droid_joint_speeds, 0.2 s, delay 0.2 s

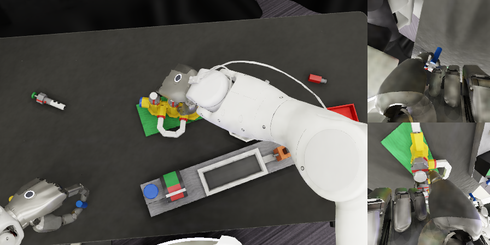R joints 102 -5 -58 66 -68 -11 2, 522 2 69, 0 1 -100, -85 -53 0, 30, tips -49 -79 199, -47 -118 198, -28 -76 99, -8 -78 92, 10 -84 81. L joints 115 -54 -91 106 -73 -46 19, 282 251 76, -14 -48 -87, 96 -29 0, 11, tips -39 90 195, -39 111 196, -19 77 101, 2 79 94, 19 86 84. Camera 241 7 956, 25 -2 -97, -10 -100 0

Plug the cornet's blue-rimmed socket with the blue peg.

[0.00, 0.00, 0.00, 0.00, 0.00, 0.00, 0.00, 1.00, 0.000, 0.000, 0.000, 0.000, 0.000, 0.000, 0.000, 0.000, 0.000, 0.000, 0.000, 0.000, 0.000, 0.000, 0.000, -0.03, 0.00, 0.02, -0.01, 0.00, -0.01, 0.00, 1.00, 0.000, 0.000, 0.000, 0.000, 0.000, 0.000, 0.000, 0.000, 0.000, 0.000, 0.000, 0.000, 0.000, 0.000, 0.000]
